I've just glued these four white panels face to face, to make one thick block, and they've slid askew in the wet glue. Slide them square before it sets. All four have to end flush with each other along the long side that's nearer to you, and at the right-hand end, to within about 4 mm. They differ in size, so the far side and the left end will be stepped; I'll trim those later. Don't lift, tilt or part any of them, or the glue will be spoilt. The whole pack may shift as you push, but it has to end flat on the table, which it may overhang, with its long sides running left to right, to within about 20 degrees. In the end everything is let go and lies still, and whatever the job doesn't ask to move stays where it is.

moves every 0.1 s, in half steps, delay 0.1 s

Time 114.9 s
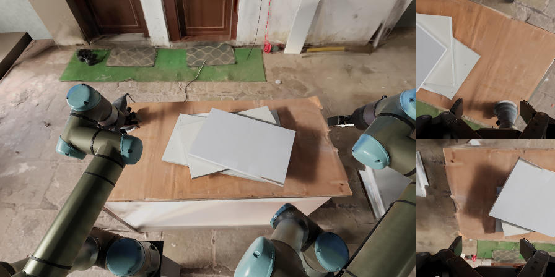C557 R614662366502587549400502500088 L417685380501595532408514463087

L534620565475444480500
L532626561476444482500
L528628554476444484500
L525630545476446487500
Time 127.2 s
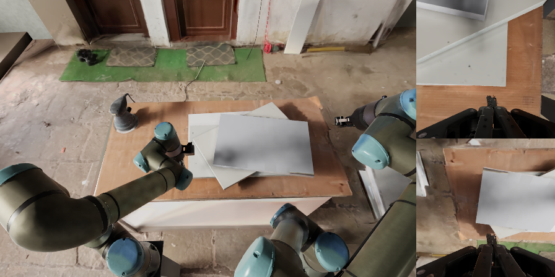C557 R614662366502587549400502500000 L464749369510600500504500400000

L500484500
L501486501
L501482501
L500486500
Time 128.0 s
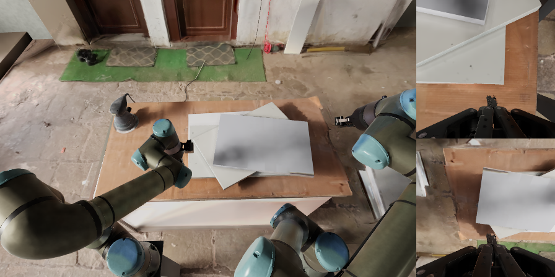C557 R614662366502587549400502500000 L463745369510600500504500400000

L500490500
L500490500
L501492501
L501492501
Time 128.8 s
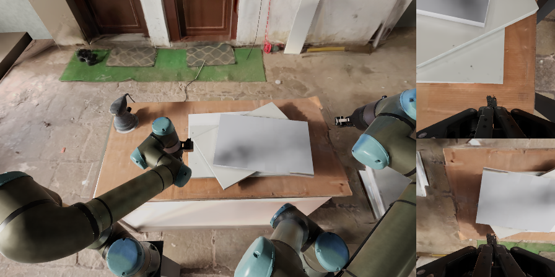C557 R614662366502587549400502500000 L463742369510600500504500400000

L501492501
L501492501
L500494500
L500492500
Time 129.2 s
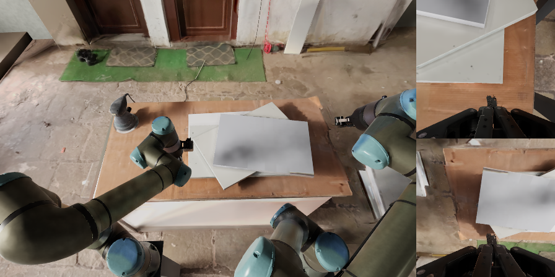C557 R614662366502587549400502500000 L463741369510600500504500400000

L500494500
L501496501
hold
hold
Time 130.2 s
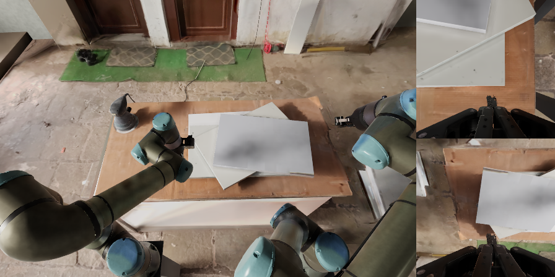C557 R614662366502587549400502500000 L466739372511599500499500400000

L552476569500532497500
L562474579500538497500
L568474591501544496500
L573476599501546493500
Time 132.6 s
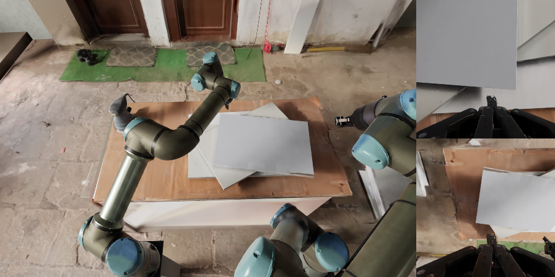C557 R614662366502587549400502500000 L523744460529595485406531513000

L500506500
hold
L499504499
hold
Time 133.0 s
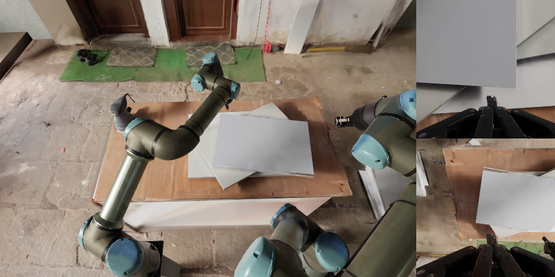C557 R614662366502587549400502500000 L523745460529595485406531514000

hold
R504520501497502500500
R513572507490504504500
R520646511480508506500
R520712506472510508500
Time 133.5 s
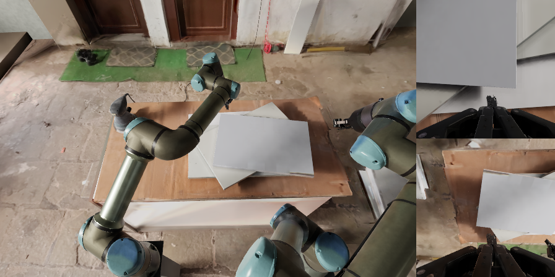C557 R615670367502589546400501502000 L523745460529595485406531514000

R507754487465512507500
R490768465462512507500
R472758440462512504500
R462726425466510500500
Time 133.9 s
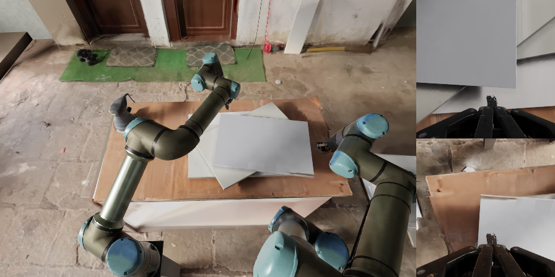C557 R616716364500597525400498510000 L523745460529595485406531514000

R464676423473508498500
R475608446483504497500
R489546475492502500500
R497510494
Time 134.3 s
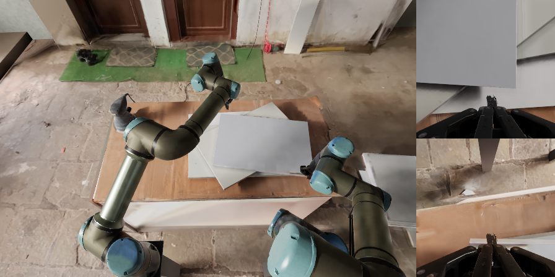C557 R610745352502599510401500514000 L523745460529595485406531514000

hold
hold
hold
R500510500 L500510500
R500520500 L501520501
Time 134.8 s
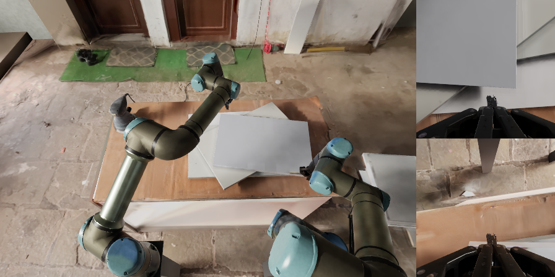C557 R610746352501600509401500514000 L523745460529595485406531514000

R500532500 L500530500
R500532500 L500534500
R499534501 L500536497
R497528500 L501530499
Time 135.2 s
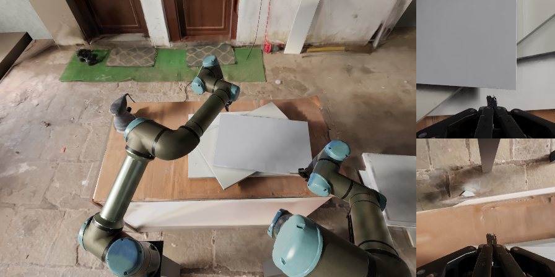C557 R610751352501600509401500514000 L523750460529595485406531514000

R500520506 L500522492
R501512510 L499514487
R506506520 L496506482
R508502523501496499500 L496494484500498500500
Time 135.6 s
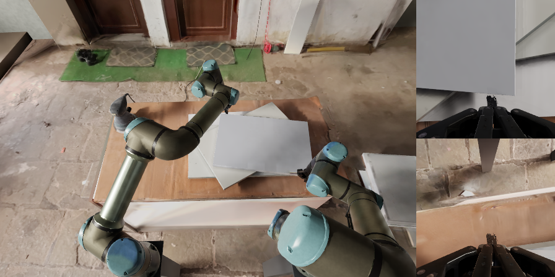C557 R610754353501600509401500514000 L523755459529595485406531513000

R514498526501492499500 L492494483500494500500
R517498526501490499500 L487494484500490500500
R520498528501490501500 L483494486500488500500
R520500528501490501500 L483494489500488500500
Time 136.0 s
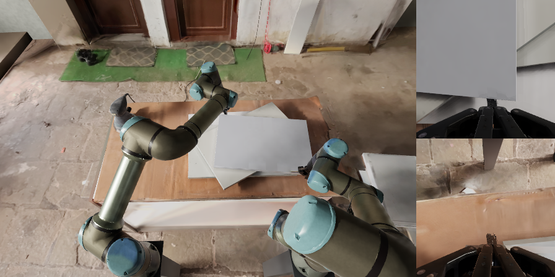C557 R613754358501600509400500510000 L521755456529595486405531509000

R520500528500488500500 L483494489500488500500
R518500530500488500500 L483494486500490500500
R520498528500488500500 L482494487500490500500
R514498523500492500500 L486496489500492500500
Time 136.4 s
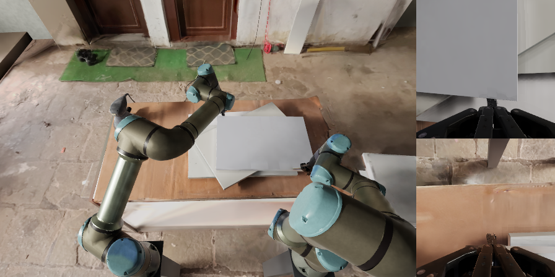C557 R616754363500600509400500503000 L517754454530595488405531503000

R514498523501492499500 L487496490501490501500
R514500526500490500500 L486496489501490501500
R517500531500488500500 L483494486500488500500
R515500530500488500500 L485494484501488499500
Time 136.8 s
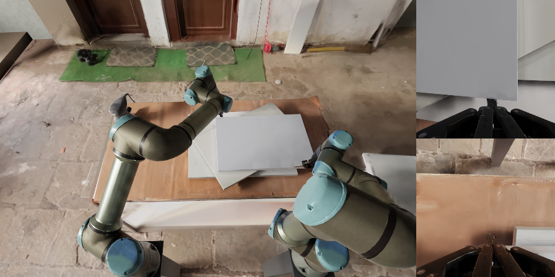C557 R619754367500600510400500496000 L515754452530595490405530497000

R515500530500490500500 L485494484501488499500
R515498530501488499500 L486496486500488500500
R515498530500488500500 L486496486500490500500
R511500523500490500500 L489496489500492500500
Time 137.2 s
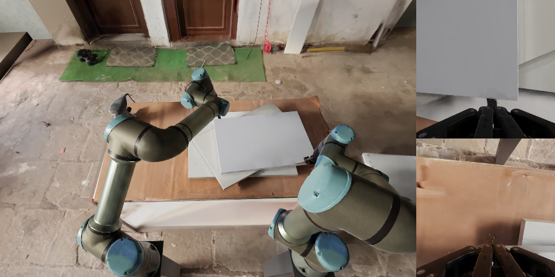C557 R622754372499600509401500489000 L512754449531595492405530490000

R511500525500492500500 L487494487500492500500
R510500527500492500500 L487494487500490500500
R511498531501488501500 L485496484500488500500
R511498531501488501500 L486496483500488500500
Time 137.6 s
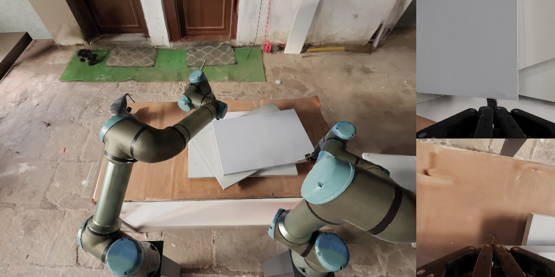C557 R624754377499600509401500483000 L509754446532595494406530484000

R511500531500488500500 L486496483500488500500
R511500531500490500500 L486496483500488500500
R511500531500488500500 L487496484500488500500
R507500524500490500500 L490496487500490500500
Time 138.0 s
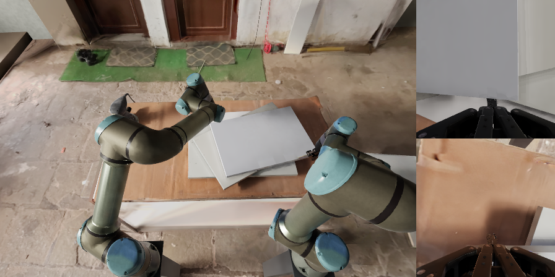C557 R626754382498600509403500476000 L507754443532595496408530477000

R507500527500490500500 L489496486500492500500
R504500527500490500500 L490494484503490500500
R507500533500488500500 L487496482500488500500
R506500531500488500500 L490496482500488500500
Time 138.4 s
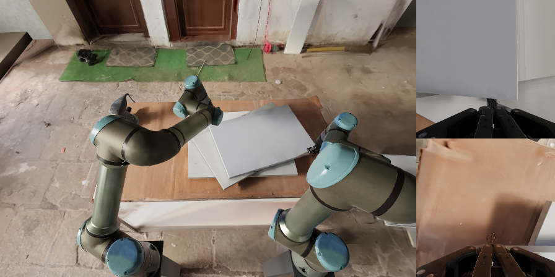C557 R628754387497600509405500470000 L504754441532595499409530471000

R507500533500488500500 L490496482500490500500
R507500533500490500500 L490496482501490499500
R507500533500490500500 L490496482500488500500
R504500524500492500500 L493496484500490500500
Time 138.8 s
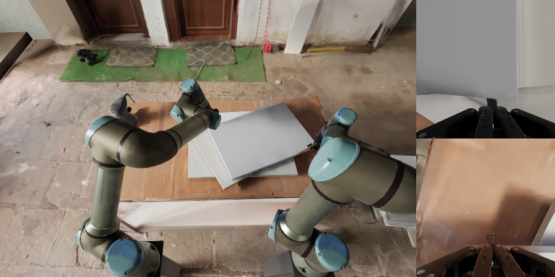C557 R629754393497600509407500463000 L502754437532595501412530465000

R503500525500490500500 L493496484500492500500
R501500527500490500500 L494496483500492500500
R503500528500490500500 L496496482500492500500
R500500523500492500500 L497496486500492500500
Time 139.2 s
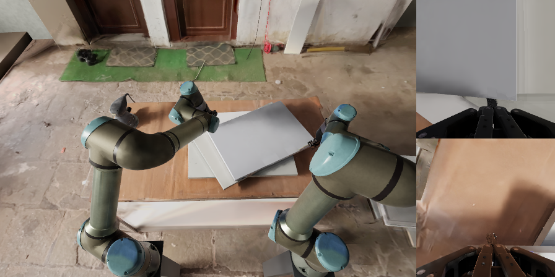C557 R630754398496600509409500458000 L500754434532595503414530459000

R500500520500492500500 L499496487501494499500
R501500518500494500500 L497496489500494500500
R500500517501494501500 L497496489500494500500
R500500517501494501500 L499496490
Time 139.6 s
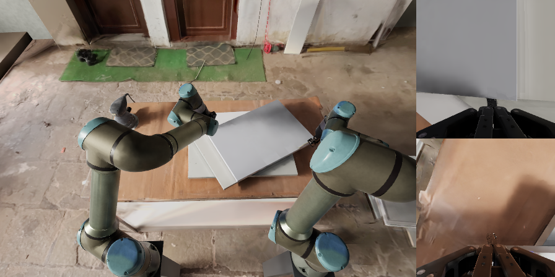C557 R631754401496600509411500454000 L499754432532595504416530456000

R500500511 L500498492
R500500506 L503496497
R501494496 L501490504
R504486490 L499482510
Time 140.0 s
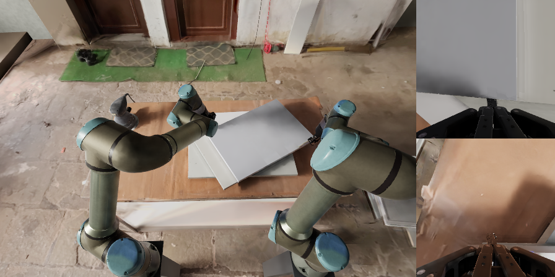C557 R631754403495599509412500452000 L498754431532595504416530454000

R506464486 L496460513
R506448486 L493444513
R504434490 L496430510
R506432492 L496430510
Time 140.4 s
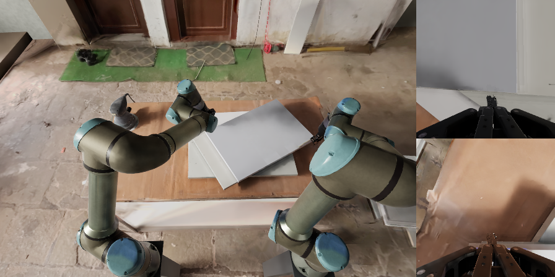C557 R632747401495599509412500452000 L498747433532595504416530454000

R503456497 L499452507
R501482499 L500478503
L501496501
L501496501
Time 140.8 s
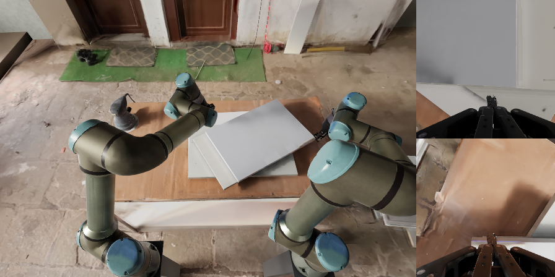C557 R632741400495599509412500452000 L497740434532595504416530455000

L501496501
L501496501
L501496501
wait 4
R500498506
R501494521497500500500
R501490544
R501486566494500500500
R495484586
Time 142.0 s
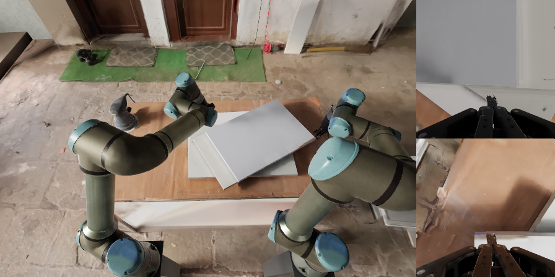C557 R632739405495600508412499452000 L497740434532595504416530455000

R490482606493500499500
R480484619493500499500
R471486630492500497500
R460492636492500497500
